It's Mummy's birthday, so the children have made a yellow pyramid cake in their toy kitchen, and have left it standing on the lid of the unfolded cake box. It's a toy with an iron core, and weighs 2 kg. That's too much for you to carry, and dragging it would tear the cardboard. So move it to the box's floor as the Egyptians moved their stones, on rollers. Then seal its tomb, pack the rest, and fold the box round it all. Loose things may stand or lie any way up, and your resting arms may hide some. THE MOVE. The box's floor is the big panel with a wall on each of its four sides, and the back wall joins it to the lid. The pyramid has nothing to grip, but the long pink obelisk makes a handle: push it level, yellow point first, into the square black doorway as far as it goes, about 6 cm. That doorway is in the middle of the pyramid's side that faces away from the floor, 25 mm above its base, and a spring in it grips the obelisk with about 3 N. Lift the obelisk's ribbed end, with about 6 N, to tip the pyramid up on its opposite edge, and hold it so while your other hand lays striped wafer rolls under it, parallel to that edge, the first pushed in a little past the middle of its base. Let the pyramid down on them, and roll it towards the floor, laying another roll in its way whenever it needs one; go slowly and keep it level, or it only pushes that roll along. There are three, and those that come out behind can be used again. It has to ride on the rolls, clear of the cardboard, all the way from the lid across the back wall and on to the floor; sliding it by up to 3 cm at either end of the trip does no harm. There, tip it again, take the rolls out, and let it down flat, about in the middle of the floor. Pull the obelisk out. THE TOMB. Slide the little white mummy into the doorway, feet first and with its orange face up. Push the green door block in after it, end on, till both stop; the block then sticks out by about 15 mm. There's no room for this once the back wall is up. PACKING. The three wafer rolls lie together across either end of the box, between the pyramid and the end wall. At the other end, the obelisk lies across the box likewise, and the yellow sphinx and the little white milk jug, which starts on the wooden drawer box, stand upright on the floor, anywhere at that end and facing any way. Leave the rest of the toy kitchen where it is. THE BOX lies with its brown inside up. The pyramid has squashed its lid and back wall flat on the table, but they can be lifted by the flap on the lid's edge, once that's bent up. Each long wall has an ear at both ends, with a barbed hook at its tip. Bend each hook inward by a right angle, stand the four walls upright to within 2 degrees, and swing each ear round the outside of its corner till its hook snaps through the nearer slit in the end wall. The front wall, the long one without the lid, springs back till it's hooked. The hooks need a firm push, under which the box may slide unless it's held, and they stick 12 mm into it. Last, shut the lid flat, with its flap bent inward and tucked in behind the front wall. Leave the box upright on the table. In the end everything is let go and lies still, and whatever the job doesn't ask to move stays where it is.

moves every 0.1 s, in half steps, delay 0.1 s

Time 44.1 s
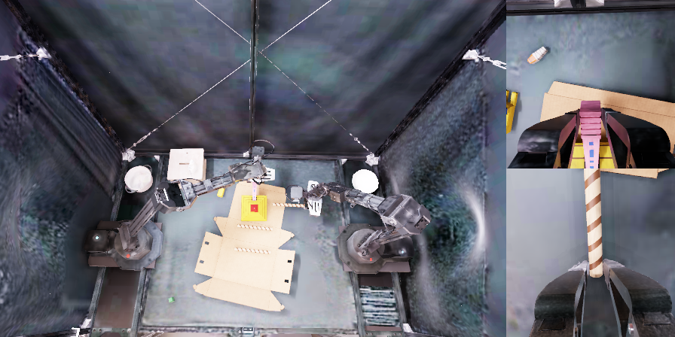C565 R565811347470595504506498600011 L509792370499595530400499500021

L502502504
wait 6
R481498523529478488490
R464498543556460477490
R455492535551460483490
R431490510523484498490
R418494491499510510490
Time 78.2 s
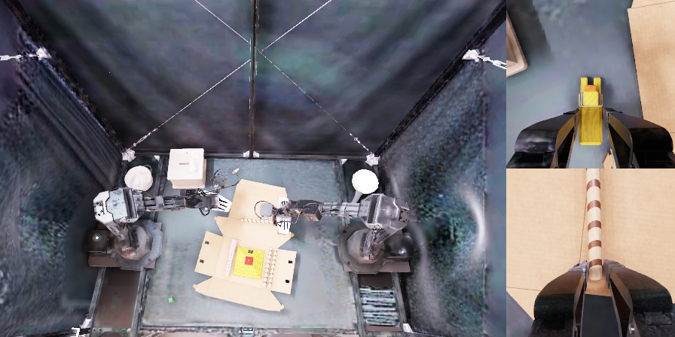C565 R529809328459591503506499600012 L466805345509594533408495538023

R485412443488456505490 L521454432482584521490
R482416443494446508490 L519454440485584524490
R482436459499450507490 L520458451491576523490
R484454466502454507490 L518464460495572522490
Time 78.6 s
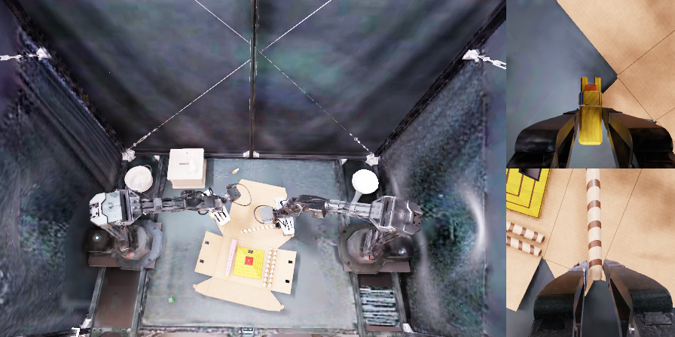C565 R528795320459590487479504598012 L466798334504598517443489581023

R487470476503464505490 L517476465494560519490
R488476477505470504490 L516484466494552516490
R489482475502472504490 L518488447484554513490
R489484470500470503490 L521490429475562511490
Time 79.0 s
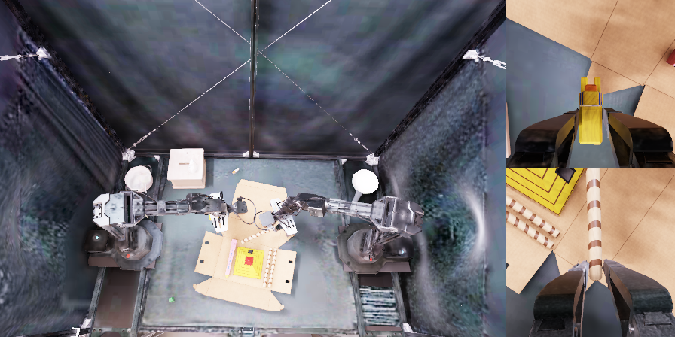C565 R527790317461590481458501591012 L466794328496599512480488597023

R490488463499462502490 L525492414470568501490
R489494457499456502490 L530492412467572493490
R490502460499458502490 L528492424469564484490
R490508468500464500490 L526492438473556480490
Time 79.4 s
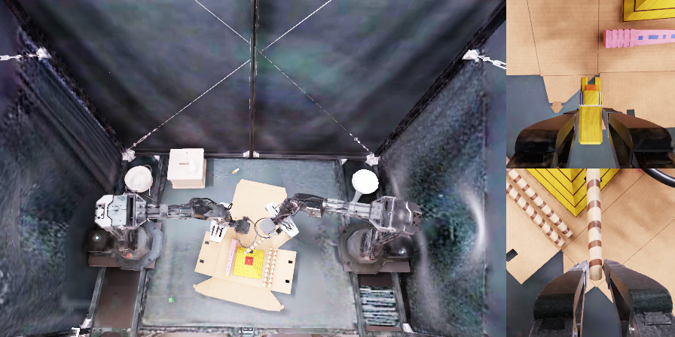C565 R526788312465589473438499578012 L468793317495600496524505597023

R491510474500470500490 L522492443474546475490
R491512474500472500490 L518492442471540475490
R492520467497466500490 L517490430465546470490
R489526457497458500490 L520488420460554466490
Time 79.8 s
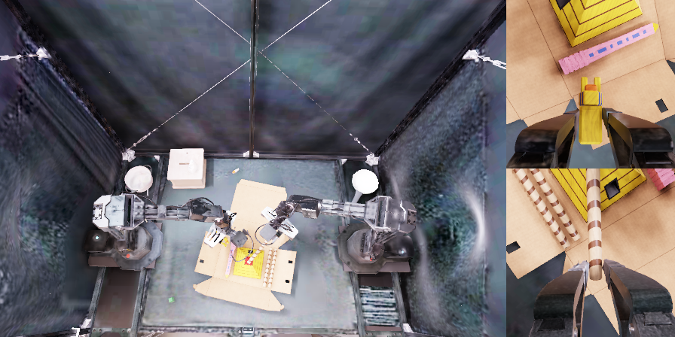C565 R525790309470590467424498565012 L471794308503598479555516582023

R490544450497450500490 L516490422459560465490
R488558446499442502490 L514494428462562468490
R489566451500448500490 L509502437466562469490
R491566458501456498490 L504512443468564473490
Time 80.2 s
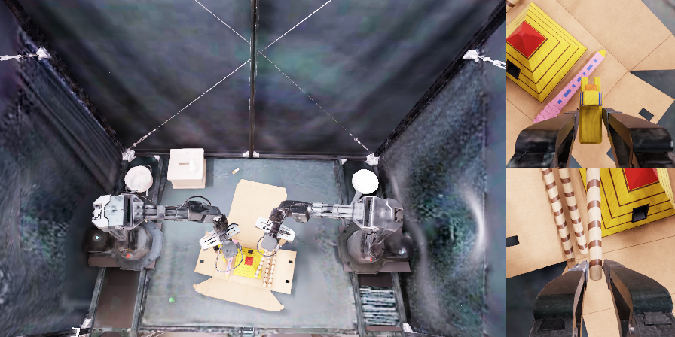C565 R524798303480589460408497538012 L474794296507589455587517547023

R492556472498470499490 L498520446471566475490
R493548481498482499490 L497524451474568478490
R498534490498494499490 L500528460480560480490
R498524493 L502530470484552484490
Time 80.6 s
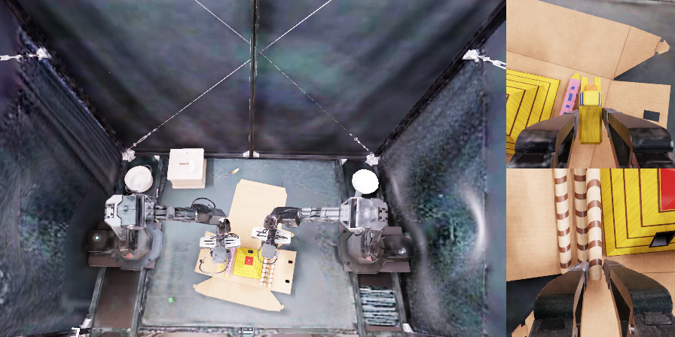C565 R522807299488590458402497522012 L473799289496580440600507503023

R502514494 L506536481493536489490
R506510492500500497490 L509542492498520493490
R509506492 L504536501503508497490
R508506491 L499530507504502501490
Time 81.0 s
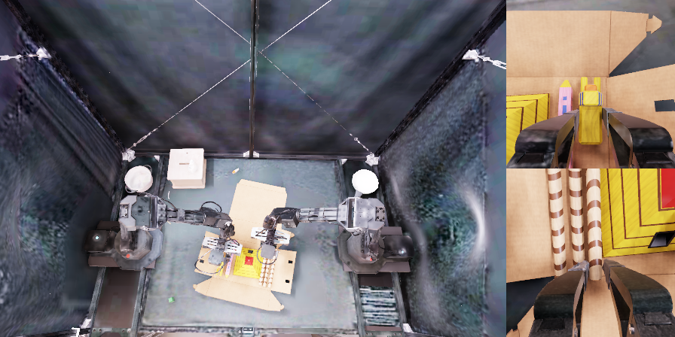C565 R522809300487590458402496522012 L474807287487578439598501481023

R508506491 L499514504
R508506491 L500506500
R509506489
R509506492
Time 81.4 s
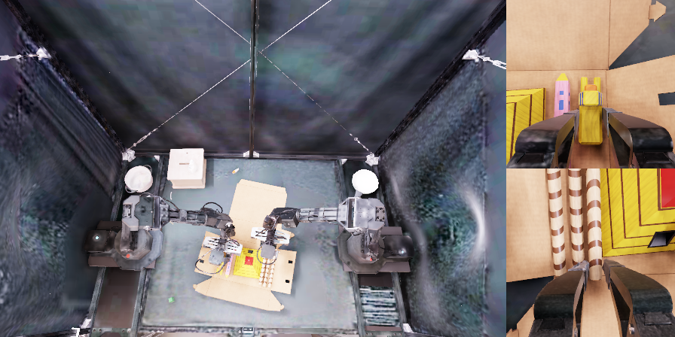C565 R522809300487590458402496522012 L473809288487579441598502480023

R506504492
R504502495
R503502497
hold
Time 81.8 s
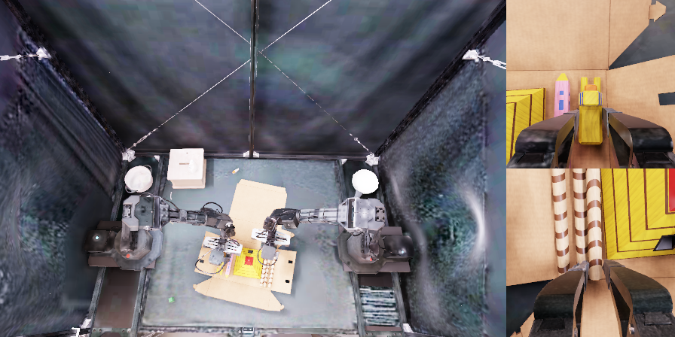C565 R522809299488590458402497521012 L473809288487579441598502480023

hold
hold
R503494503501498498521 L494494500500502503524
R507486504501496496521 L490484502502504504524
R506464502500498497516 L491458514505500504520
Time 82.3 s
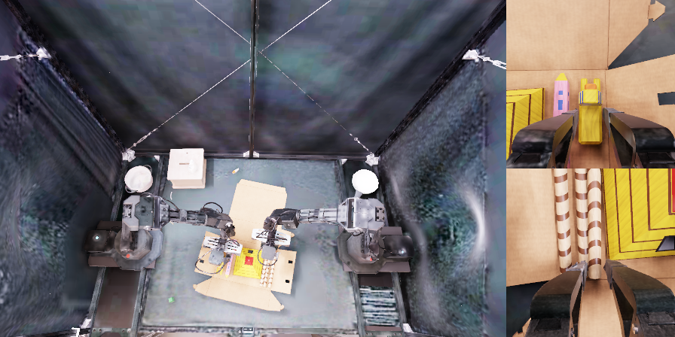C565 R523810299490590457402499521022 L473809289485579441598503480035

R500442500500502500500 L498430521506494502500
R490426494498510506500 L514424561514466499500
R483420489495518509500 L525436600521442500500
R483438483492524509500 L529468632528424500500
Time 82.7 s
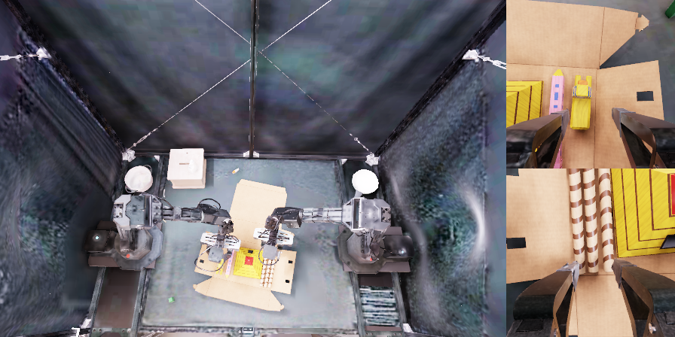C565 R526803297491589456403503525031 L472801294488582444599508491046

R484456481489528509500 L522496644530418502500
R494468479489532507500 L514504635529420503500
R504472480490534502500 L509502626526424504500
R508472481493530502500 L507494603521436502500
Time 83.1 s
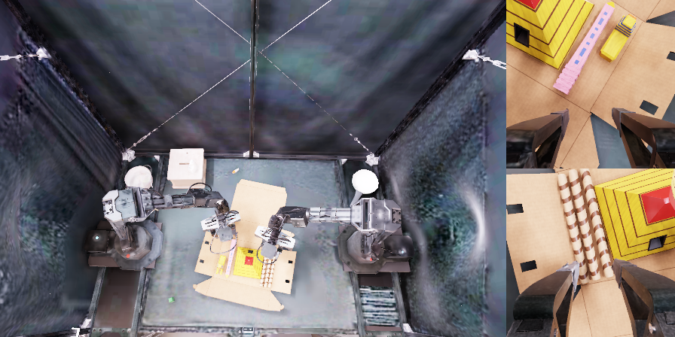C565 R525796294481586453409503542031 L474800317509591459591510541046

R511476483493526502500 L507492587519444503500
R509478486493524502500 L507492579514450502500
R508480488494524500500 L509490579516454500500
R507476485494528500500 L517488598517440496500
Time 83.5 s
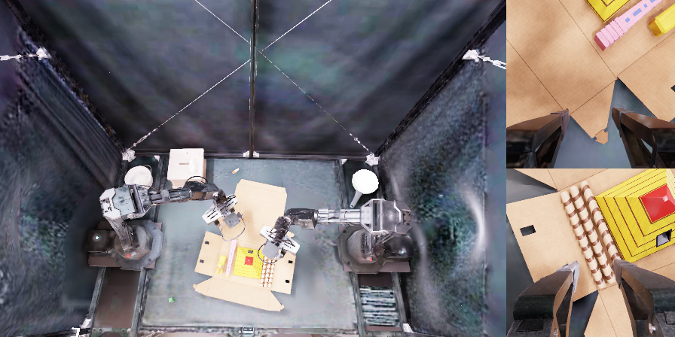C565 R527794290475584453417507556031 L473801331516595473571508570046

R511476483493532502500 L524488617518428491500
R510478485495528503500 L525488616512426486500
R509482489496524502500 L526488603504430483500
R510482488494526500500 L526488587503442481500
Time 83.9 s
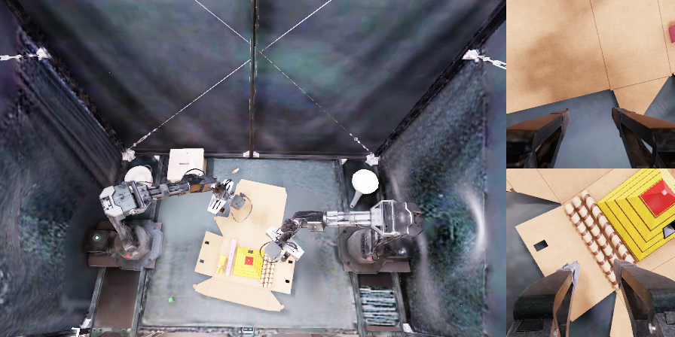C565 R530791287468583454429510569031 L475801346526596489536501593046

R510480485494532500500 L525488579503448481500
R514476480493536502500 L520490601507442480500
R518474479493538502500 L516490624510434479500
R516480487494530500500 L508492646517428480500
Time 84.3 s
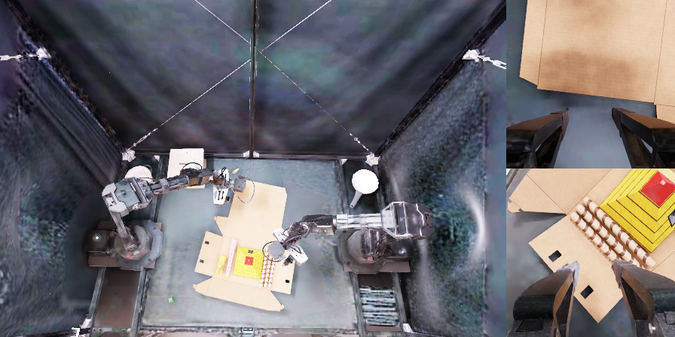C565 R533788284460581458445515582031 L477802359536593501501498600046

R512488492497518500500 L503490654523430482500
R506494500500508500500 L508490643521436484500
R503496500 L511488630518440481500
R499496502 L519498592508450481500
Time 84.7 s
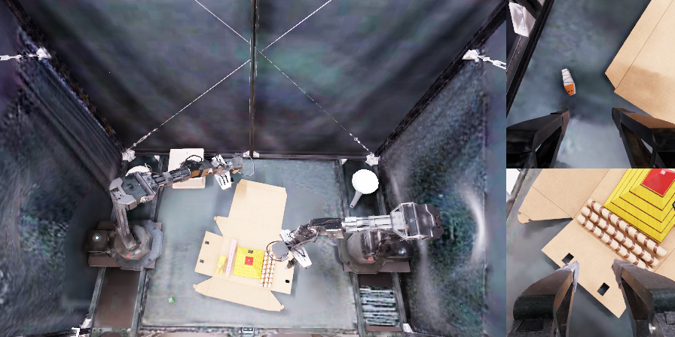C565 R535786282457581460454518587031 L478805381538589526458492590046

R497496503 L525506563501458480500
R497498503 L525514526497474482500
R497496503 L523518507494488485500
R497498503 L514512502498496490500
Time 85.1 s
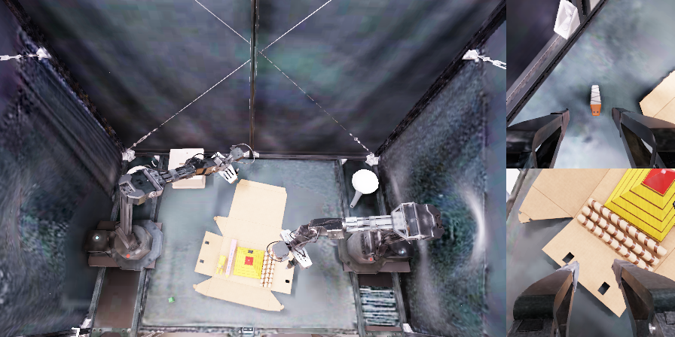C565 R535786282456581461454518587031 L481810388538586533438498578046

L506512502
L503500505
L502494504
L500494503
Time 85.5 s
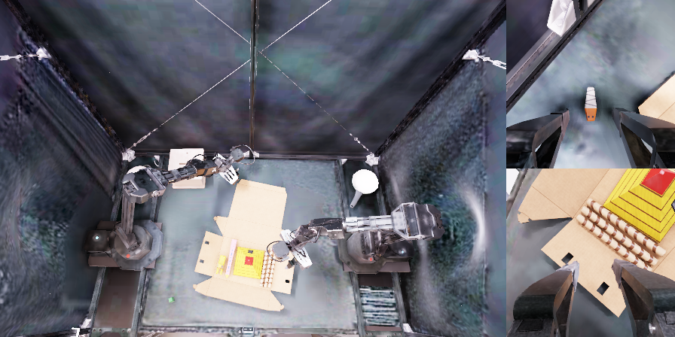C565 R535786282456581461454517587031 L482812388540586532437501577046

L500494503
L500494503
L500494503
L500494503
